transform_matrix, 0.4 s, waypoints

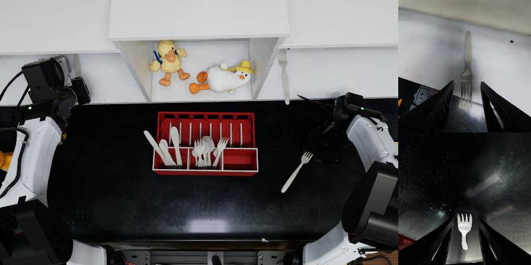R 307 -327 14, -12 14 -98, -64 -77 -3, 38. L 477 358 140, 62 17 -77, 26 -97 0, 45. Camera 147 -3 848, 27 2 -96, 0 -100 -2
right matrix: 0.757 -0.643 -0.117 0.307 -0.629 -0.765 0.138 -0.327 -0.178 -0.031 -0.984 0.014; gripper: 0.038
left matrix: 0.742 0.258 0.619 0.477 0.198 -0.966 0.166 0.358 0.641 -0.001 -0.768 0.140; gripper: 0.045

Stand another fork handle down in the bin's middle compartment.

right matrix: 0.762 -0.631 -0.145 0.299 -0.619 -0.776 0.120 -0.323 -0.188 -0.002 -0.982 0.009; gripper: 0.022
left matrix: 0.742 0.258 0.619 0.477 0.197 -0.966 0.166 0.357 0.641 -0.001 -0.768 0.140
